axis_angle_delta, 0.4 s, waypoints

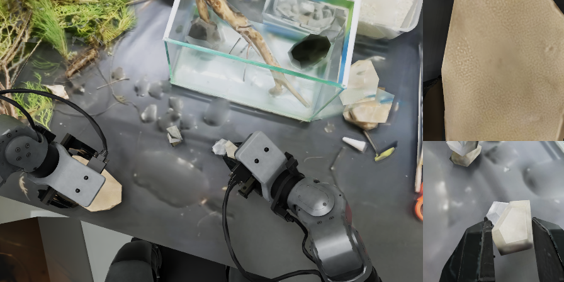R 250 -64 58, 51 59 -63, 76 -65 0, 21. L 208 168 13, -22 -36 -91, -86 50 1, 67. Camera 149 7 713, 18 -6 -98, 0 -100 6

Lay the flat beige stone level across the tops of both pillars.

right position: 1.0 1.3 -0.6; rotation: -0.76 0.54 -0.36 1.1; gripper: 0.0
left position: 0.0 -0.2 1.7; rotation: 0.15 0.22 0.96 0.8; gripper: 2.6
